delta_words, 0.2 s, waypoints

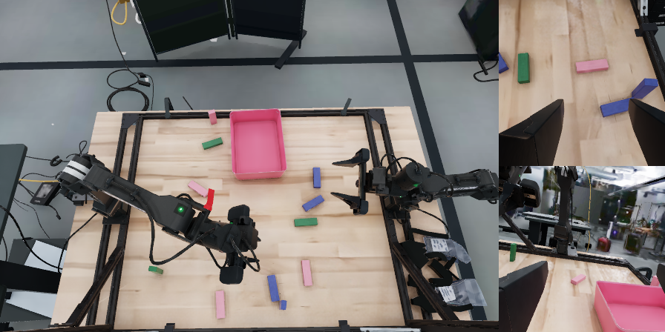R 231 825 342, -99 -8 10, 12 -17 98, 80. L 6 820 147, 69 71 -10, -10 -4 -99, 46. Camera 1036, -1 91 42, 100 1 0

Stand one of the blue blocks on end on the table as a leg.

R right 0 L right 18 down 35 near 57 tipaway 2 cw 3 tipleft 6 close 1
